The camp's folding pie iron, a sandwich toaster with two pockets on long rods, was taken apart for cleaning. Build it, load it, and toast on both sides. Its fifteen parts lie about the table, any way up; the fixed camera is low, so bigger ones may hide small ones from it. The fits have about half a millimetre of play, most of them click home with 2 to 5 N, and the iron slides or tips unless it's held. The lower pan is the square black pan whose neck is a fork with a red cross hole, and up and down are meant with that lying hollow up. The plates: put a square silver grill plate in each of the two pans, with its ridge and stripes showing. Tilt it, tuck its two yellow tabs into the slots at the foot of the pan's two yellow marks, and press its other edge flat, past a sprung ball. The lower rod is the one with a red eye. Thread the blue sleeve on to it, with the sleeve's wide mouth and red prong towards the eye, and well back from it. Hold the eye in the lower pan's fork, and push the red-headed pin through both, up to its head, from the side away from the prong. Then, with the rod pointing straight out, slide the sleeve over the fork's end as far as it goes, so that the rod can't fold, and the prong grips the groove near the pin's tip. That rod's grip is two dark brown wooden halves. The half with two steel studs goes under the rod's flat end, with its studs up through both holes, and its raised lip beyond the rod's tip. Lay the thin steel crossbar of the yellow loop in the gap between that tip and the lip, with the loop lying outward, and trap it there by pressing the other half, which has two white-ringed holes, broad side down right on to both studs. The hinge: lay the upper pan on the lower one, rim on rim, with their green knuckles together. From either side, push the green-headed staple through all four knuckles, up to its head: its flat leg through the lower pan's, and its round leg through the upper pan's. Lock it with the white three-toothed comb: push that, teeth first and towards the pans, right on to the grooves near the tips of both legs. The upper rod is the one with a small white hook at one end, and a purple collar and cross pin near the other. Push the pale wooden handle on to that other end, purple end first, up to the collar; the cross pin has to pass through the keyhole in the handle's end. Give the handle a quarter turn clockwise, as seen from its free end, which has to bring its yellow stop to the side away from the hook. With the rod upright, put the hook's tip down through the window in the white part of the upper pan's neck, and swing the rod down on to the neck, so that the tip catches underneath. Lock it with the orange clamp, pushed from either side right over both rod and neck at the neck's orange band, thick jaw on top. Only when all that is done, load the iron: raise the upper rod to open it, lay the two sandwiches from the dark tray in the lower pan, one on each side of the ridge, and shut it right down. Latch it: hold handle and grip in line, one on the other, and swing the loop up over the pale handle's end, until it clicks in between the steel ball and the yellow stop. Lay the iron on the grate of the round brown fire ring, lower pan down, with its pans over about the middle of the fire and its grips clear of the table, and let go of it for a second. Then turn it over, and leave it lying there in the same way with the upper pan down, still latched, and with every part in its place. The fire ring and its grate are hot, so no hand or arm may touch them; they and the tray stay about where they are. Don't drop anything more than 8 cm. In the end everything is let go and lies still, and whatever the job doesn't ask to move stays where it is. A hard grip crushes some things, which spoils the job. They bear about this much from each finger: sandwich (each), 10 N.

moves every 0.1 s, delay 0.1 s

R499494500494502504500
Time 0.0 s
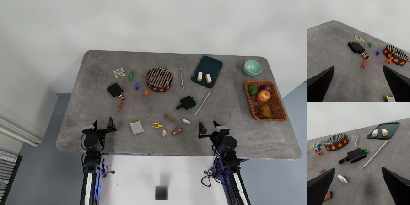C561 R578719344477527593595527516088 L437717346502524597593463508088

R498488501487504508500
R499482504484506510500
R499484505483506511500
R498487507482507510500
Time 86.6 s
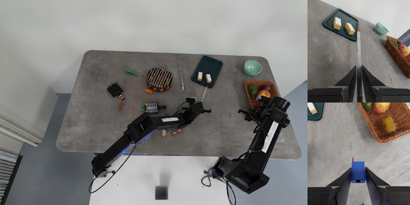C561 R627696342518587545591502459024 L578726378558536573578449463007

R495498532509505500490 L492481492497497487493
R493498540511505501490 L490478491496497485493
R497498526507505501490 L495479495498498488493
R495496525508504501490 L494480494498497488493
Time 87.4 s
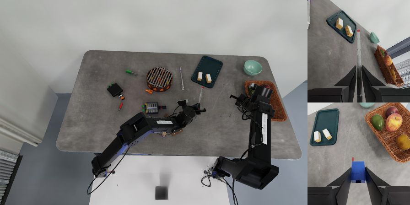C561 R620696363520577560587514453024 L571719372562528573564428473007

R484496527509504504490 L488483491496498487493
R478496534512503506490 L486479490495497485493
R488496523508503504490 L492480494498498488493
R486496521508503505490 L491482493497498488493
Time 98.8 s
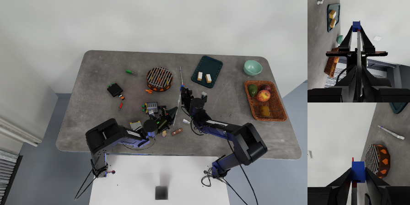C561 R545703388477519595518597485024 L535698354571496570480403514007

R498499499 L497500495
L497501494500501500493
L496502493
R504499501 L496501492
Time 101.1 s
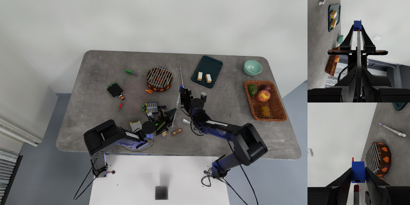C561 R544703387475519595518597486024 L534699352571496570480403514007

L501503505
L501504505
L501504506
L501503506
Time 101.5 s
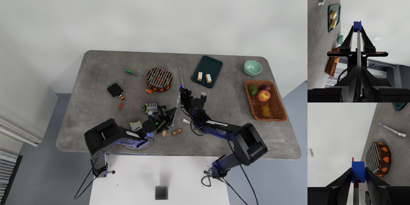C561 R544703387475519595518597485024 L534699353571496570480403514007

L500502505
R498500499 L500503504
R497500499 L499503504
R497500499 L499503504
R497500499 L499503504
R497500499 L499502503
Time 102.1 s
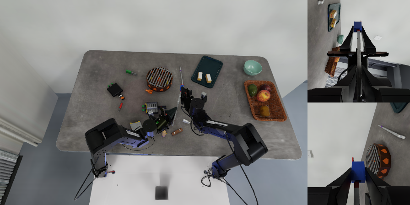C561 R545703387477519595518597485024 L535699354572496569480403514007

R497499499 L499502503
R496499499 L499502503
R496500499 L499502502
R496500499 L499502502
R497500499 L499502502
R497499499 L499501502
R497499499 L499501502
R497499499 L499501502
R497499499 L499501501
R497500499 L499501501
R497500499 L498501499
R497499499 L498500496
R497499499 L497500494
L497501492499501500493
L497501491
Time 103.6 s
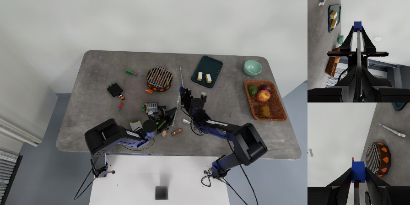C561 R543703387474519595518597485024 L534699354571496570481403515007

R507500502501503500490 L498499489
R509499503501504500490 L500499490
R509498504501505500490 L502498492
R509498504501505500490 L503498492
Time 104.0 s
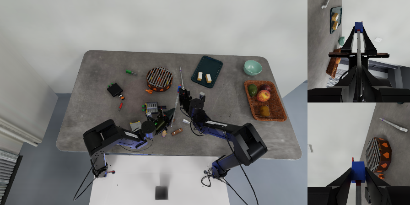C561 R541704386471519594518597486024 L532700353571497571481403515007

R507499503500504500490 L503498493
R504500502 L502497493
R501502500 L503495492501503498493
R501503500 L503495494501503498493
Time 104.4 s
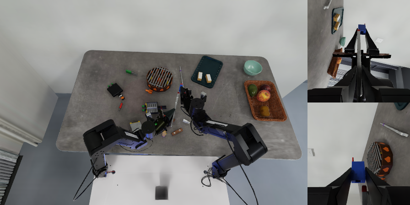C561 R543702387475518595517598486024 L532701353570498571482403516007

R500503500 L503495496501502498493
L501497497
L501498498
hold
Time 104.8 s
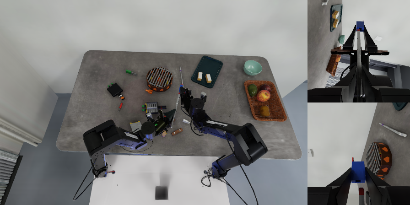C561 R544703387475518595518597486024 L533700351572497570480403516007

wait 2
R499502498
R499503496499501499490
R498503494
R499502493
R500501495
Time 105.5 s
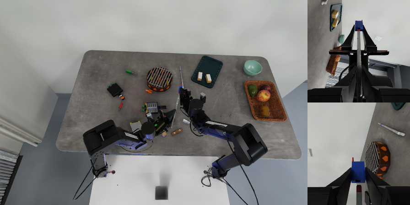C561 R543704386476520595518597485024 L533700351572497570480403516007

R501501498
hold
hold
hold
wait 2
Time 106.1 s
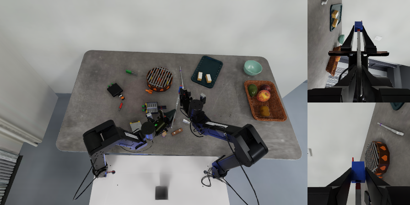C561 R543704385476520595518597485024 L533700351572497570480403516007

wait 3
R500499499
R500498498
R499498497
R498500496
R498501495
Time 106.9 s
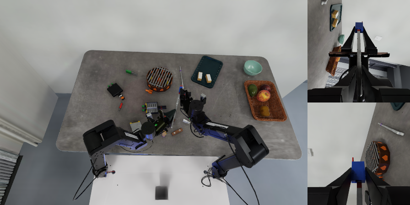C561 R543703385476519595518597485024 L533700351572496569480403516008

R498501495
R498500495
R498500495
R498500497
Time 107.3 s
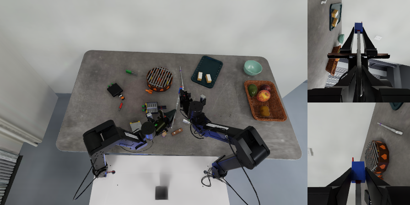C561 R543703383477519595518597485024 L533699351572496569480403516008

R497500498
R497501498
R497501498
R497501499
R498500499
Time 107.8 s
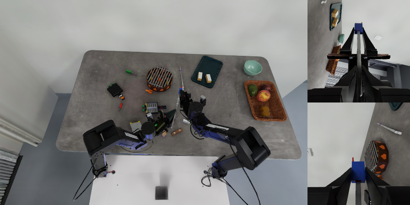C561 R542703382477520595518597485024 L533699351572496569480403516008

hold
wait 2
L501500504
L502500507
L503501512
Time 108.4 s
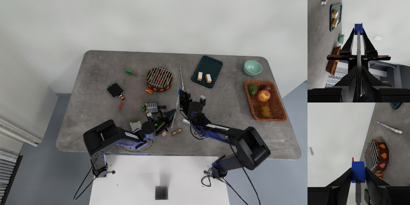C561 R543703382477520595518597485024 L534700352572496569480403516008

L504501515
L504501516
L504501517500499501493
L504501517
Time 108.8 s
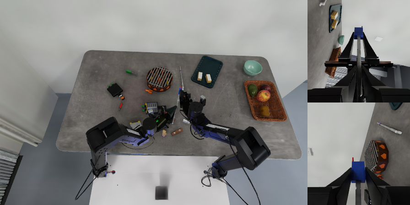C561 R542703382477520595518597485024 L535700357572497569480403516008

L504502517
L504502516
L504501515
L503501510
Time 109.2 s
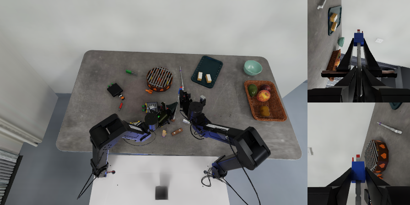C561 R542703382476520595518597484024 L537701363572497570481403516008

L502501508
L502501508
L502501509
L502500508
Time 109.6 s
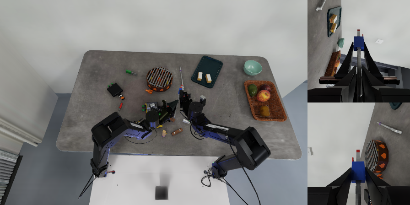C561 R542703382476520595519597484024 L538701366572497570481403516008

L501500506
L501500504
L501500503
L501500504
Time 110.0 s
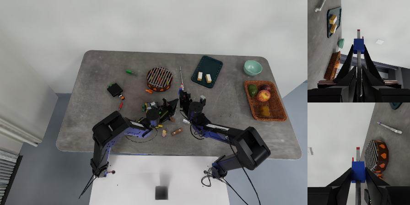C561 R542703382476520595518597484024 L538701368572497570481403516008

L501501504
L500500503
hold
hold
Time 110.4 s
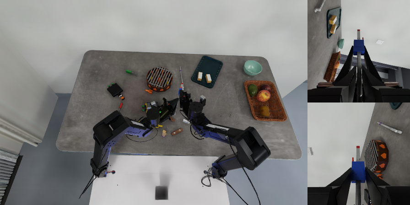C561 R542703382476520595518597484024 L538701369572497570481403516008

hold
L500500501500500500515
L500500501501500500515
L500500501500500500512
hold
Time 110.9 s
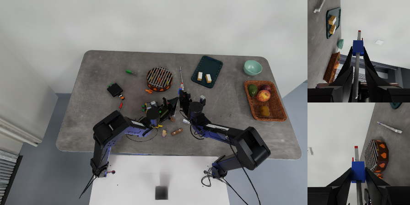C561 R542703382476520595518597485024 L538701369572497570481403516020

hold
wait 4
L496500495
L492501491
L489499488
